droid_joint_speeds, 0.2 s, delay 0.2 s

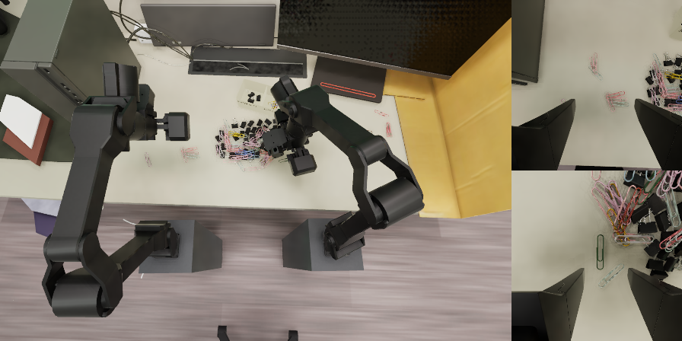R joints 24 94 64 -60 0 -80, 255 -116 52, -1 0 -100, 97 24 -1, 44. L joints -1 66 63 -60 0 0, 266 226 174, 44 -1 -90, -1 -100 0, 59. Camera -46 -4 772, 32 -1 -95, -1 -100 1

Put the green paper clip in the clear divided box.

[-0.01, 0.00, 0.00, 0.00, 0.00, 0.05, 0.48, 0.00, 0.01, 0.01, 0.00, 0.00, 0.00, 0.30]
